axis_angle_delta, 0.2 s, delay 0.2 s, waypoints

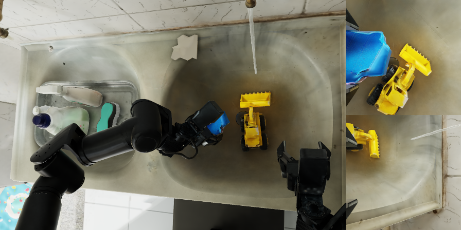R 303 -283 300, 70 1 -71, 1 -100 0, 74. L 356 -30 180, 25 -28 -93, -77 -64 -1, 76. Camera 307 -202 1077, 9 32 -94, 4 -95 -32

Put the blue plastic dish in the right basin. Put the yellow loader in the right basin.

right position: 0.0 -0.2 0.1; rotation: -0.31 0.34 0.89 0.2; gripper: 7.5
left position: 0.1 -0.6 -5.2; rotation: 0.00 0.67 0.74 0.7; gripper: 3.5
